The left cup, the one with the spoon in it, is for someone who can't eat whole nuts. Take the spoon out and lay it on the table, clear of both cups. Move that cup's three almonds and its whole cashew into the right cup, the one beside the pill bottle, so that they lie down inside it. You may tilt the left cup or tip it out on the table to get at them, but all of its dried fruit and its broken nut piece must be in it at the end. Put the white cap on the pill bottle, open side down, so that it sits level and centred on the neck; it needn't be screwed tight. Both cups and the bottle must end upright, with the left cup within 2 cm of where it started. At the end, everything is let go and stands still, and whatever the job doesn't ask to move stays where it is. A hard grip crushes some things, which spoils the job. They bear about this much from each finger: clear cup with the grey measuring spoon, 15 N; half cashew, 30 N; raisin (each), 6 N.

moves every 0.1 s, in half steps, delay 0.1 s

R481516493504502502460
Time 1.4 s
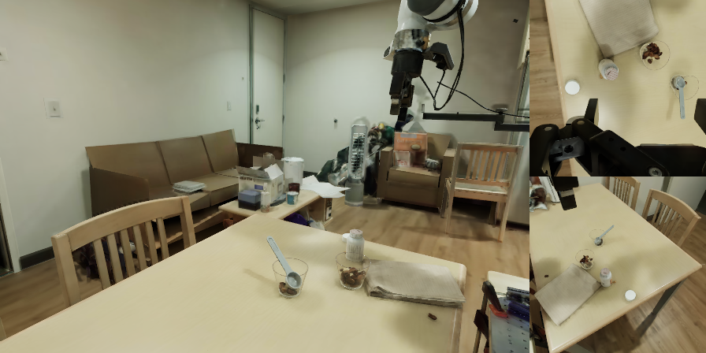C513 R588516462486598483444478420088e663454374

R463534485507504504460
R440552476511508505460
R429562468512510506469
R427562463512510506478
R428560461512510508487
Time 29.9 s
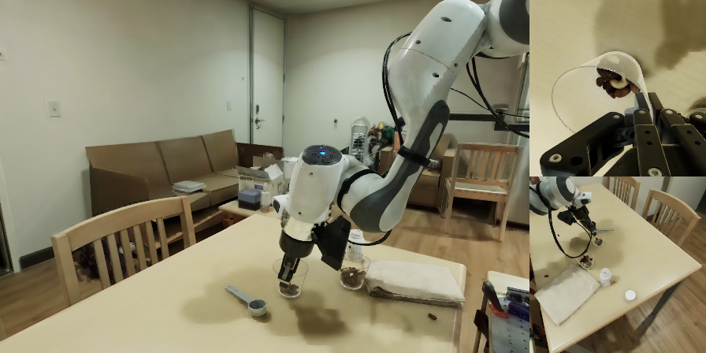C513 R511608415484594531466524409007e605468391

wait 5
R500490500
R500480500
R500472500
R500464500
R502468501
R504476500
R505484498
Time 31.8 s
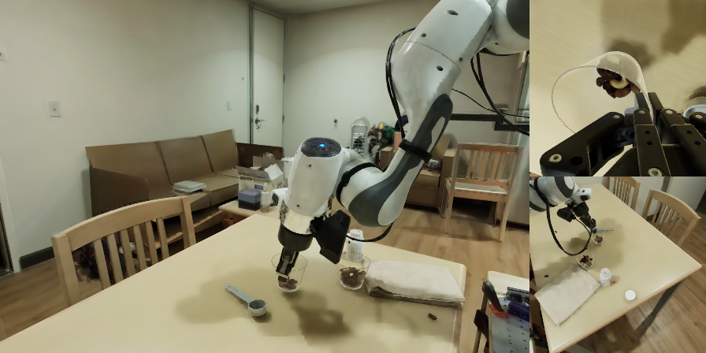C513 R510604415484594531465524409007e607467390

R507494499
R507494499
R505496498
R503498499
hold
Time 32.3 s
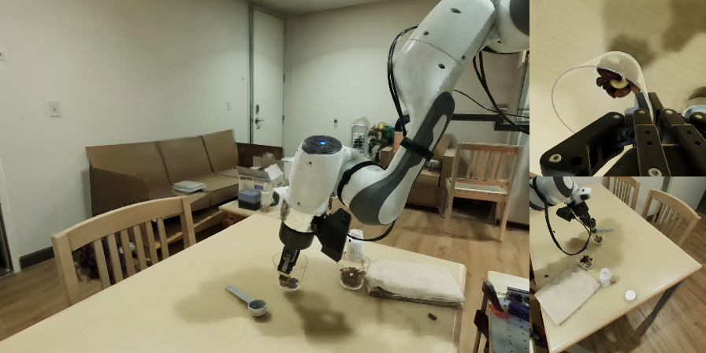C513 R511603415484594531466524409007e608466390

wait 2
R505496507491498504500
R508490515483494507500
R510482530470490511500
R509476540460486518500
R511474548454484519500
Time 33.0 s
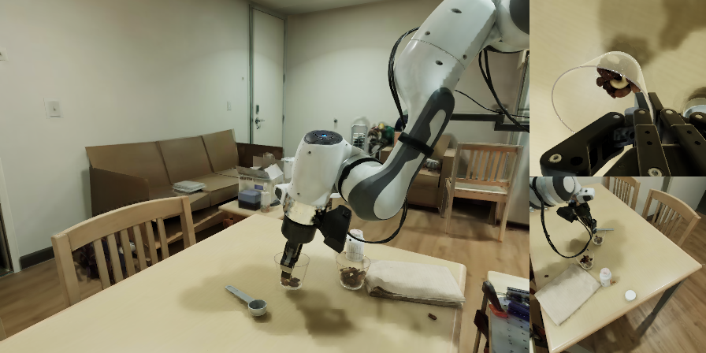C513 R512602417483596521468514406007e611465393

R513476554453484521500
R512478556454484519500
R507480557454484519500
R502486557452484519500
R495488558451486518500
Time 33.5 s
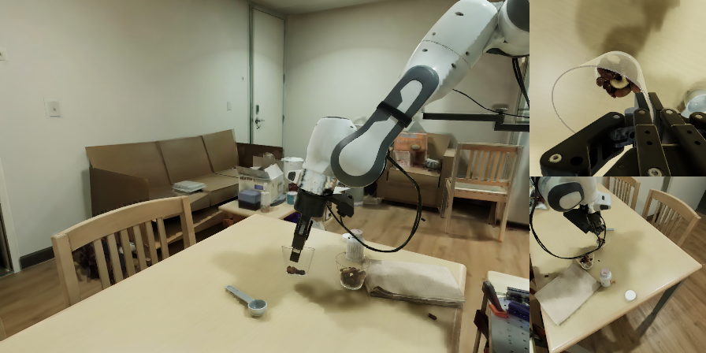C513 R519597427474596490477484404007e622465406

R485488564446486518500
R478488570444486517500
R475488577443488516500
R475492581443490516500
R473496580446492513500
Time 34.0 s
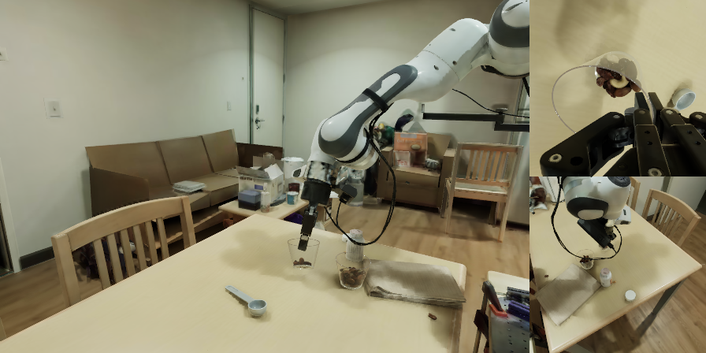C513 R524595437473587458489454412007e630472423

R475500579449492512500
R476508566457496510500
R476516553465500507500
R477520540470504505500
R478522534474504503500
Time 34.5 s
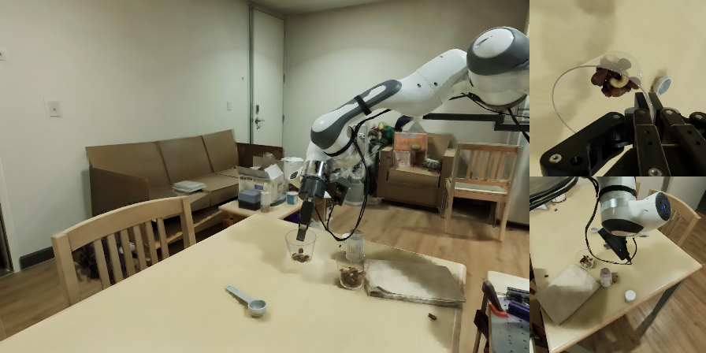C513 R523593446472571435497432427007e633486438

R483520534475504501500
R486522536476504499500
R487526538476504499500
R487530538476506499500
R485532537476506499500
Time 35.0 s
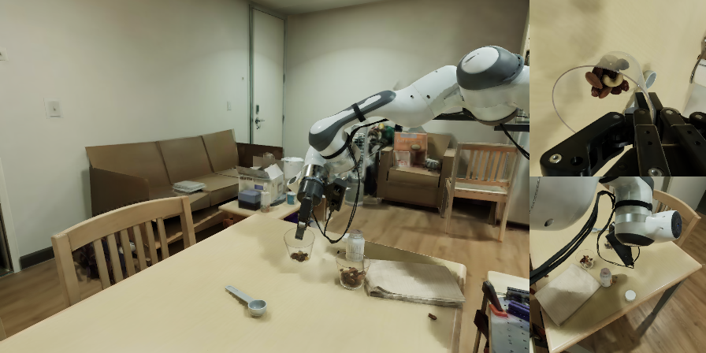C513 R523592448471559425499421438007e633495444

R486534536477504497500
R487534534477504497500
R487534534478504495500
R487534534478504495500
R487536534476504495500
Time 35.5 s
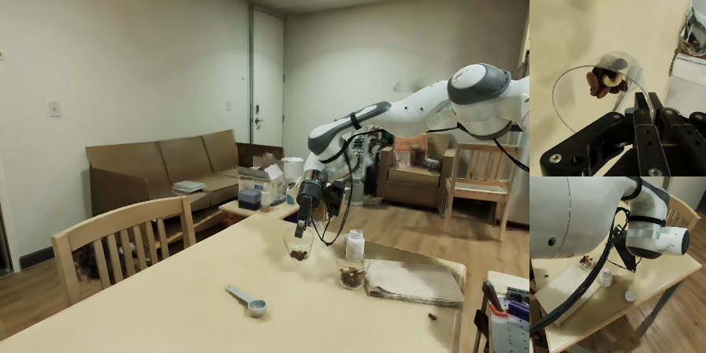C513 R523592450470547417501413450007e632505448

R487536534477506493500
R489540535477506493500
R489540535478506491500
R490542533479506489500
R490542529484506487500
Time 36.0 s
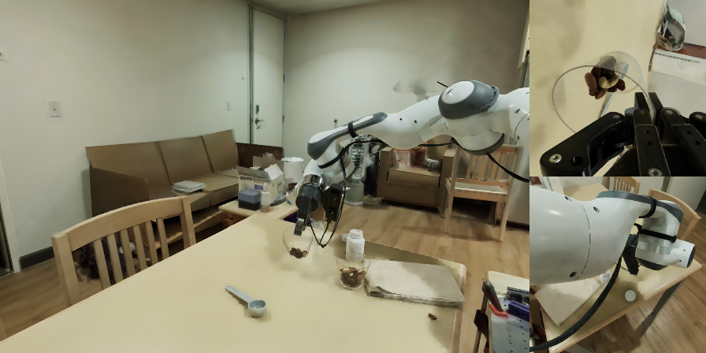C513 R522591453470535411504407463007e630514451

R491542522490504488500
R491542518496504487500
R493540514498504486500
R493540514498504486500
R495540513498504486500
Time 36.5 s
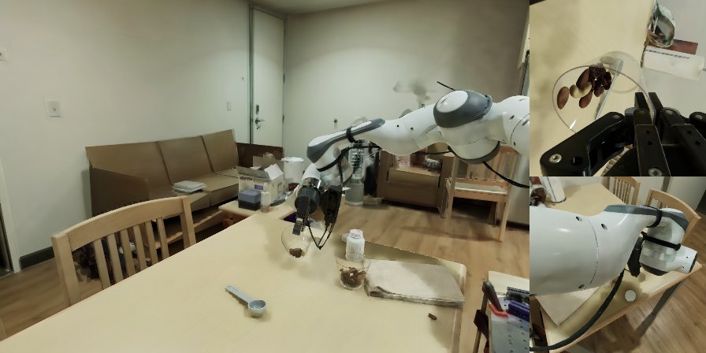C513 R522591455469530410504406467007e628519452

R497542514498504486500
R498542513498504486500
R498544513498506486500
R498544513498506486500
R498544513498506486500
